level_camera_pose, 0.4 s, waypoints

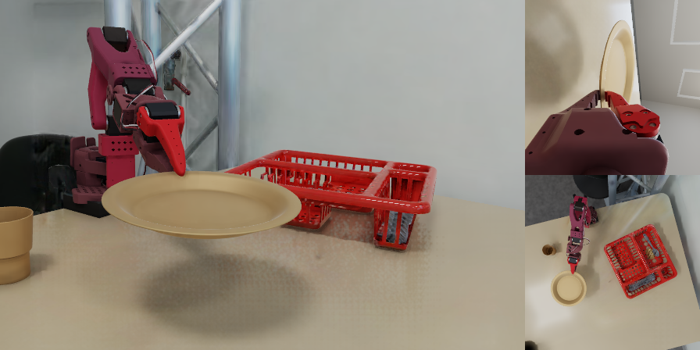R -77 95 448, 47 40 -79, 17 -92 -36, 4. Camera 219, 1 22 97, 100 -4 0
R481524362547540421517408464004

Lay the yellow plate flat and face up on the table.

R471543352534540415512408462000
